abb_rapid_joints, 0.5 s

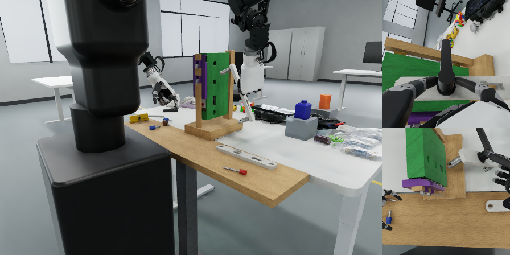R joints 100 -36 -35 87 75 -23 -17, 469 -145 233, 49 81 -32, 12 -43 -90, 23, tips -3 115 203, -4 158 209, -13 120 143, -34 125 145, -52 130 146. L joints -55 53 2 -108 45 2 26, 284 144 122, -35 -67 -65, 90 -5 -43, 94, tips 10 77 206, 12 191 214, 20 120 144, 41 126 145, 59 131 145. Camera -231 -769 348, 55 78 -30, 81 -58 -1
T_ROB_R: MoveAbsJ [100.4,-35.8,-35.1,86.9,74.6,-23.5,-17.0], vmax, fine, tool0;
T_ROB_R: g_MoveTo 22.5;
T_ROB_R: Set_thumb [-3.0,114.6,203.4];
T_ROB_R: Set_index [-3.9,157.8,209.3];
T_ROB_R: Set_middle [-12.7,120.2,143.3];
T_ROB_R: Set_ring [-33.8,124.7,144.7];
T_ROB_R: Set_little [-51.8,130.4,146.1];
T_ROB_L: MoveAbsJ [-55.1,52.8,1.9,-108.0,45.4,2.1,26.1], vmax, fine, tool0;
T_ROB_L: g_MoveTo 94.0;
T_ROB_L: Set_thumb [9.5,77.2,205.6];
T_ROB_L: Set_index [11.6,190.8,214.2];
T_ROB_L: Set_middle [20.2,119.6,144.0];
T_ROB_L: Set_ring [40.6,125.6,145.0];
T_ROB_L: Set_little [58.5,130.8,145.5];

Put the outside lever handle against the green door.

T_ROB_R: MoveAbsJ [90.7,-40.7,-28.6,94.6,88.8,-16.7,-4.4], vmax, fine, tool0;
T_ROB_R: g_MoveTo 0.0;
T_ROB_R: Set_index [-3.9,157.4,209.1];
T_ROB_L: g_MoveTo 96.6;
T_ROB_L: Set_thumb [9.6,78.0,205.8];
T_ROB_L: Set_index [11.6,190.0,214.3];
T_ROB_L: Set_middle [20.2,119.7,144.0];
